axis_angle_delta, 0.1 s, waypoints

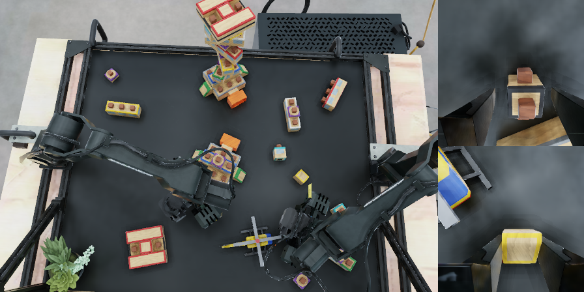R -163 -205 16, 14 31 -94, 92 -39 1, 31. L -94 63 25, 0 0 -100, 77 63 0, 57. Camera -223 -13 959, 28 2 -96, 5 -100 0

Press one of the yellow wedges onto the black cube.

right position: 0.0 0.0 0.0; rotation: 0.27 0.85 -0.46 0.7; gripper: 0.0
left position: 0.0 -0.1 0.0; rotation: -0.91 0.08 -0.40 0.2; gripper: 5.8
